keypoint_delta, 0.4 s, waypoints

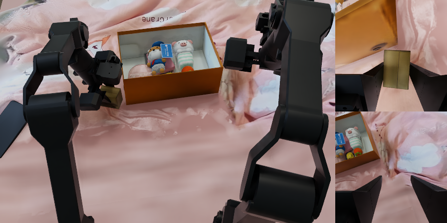R 215 481 469, 8 88 47, 98 1 -18, 53. L -171 673 555, 33 94 7, -18 14 -97, 37. Camera 775, 0 81 59, 100 0 0

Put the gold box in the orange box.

R500500500504500499496500501 L498487500503496522495503477
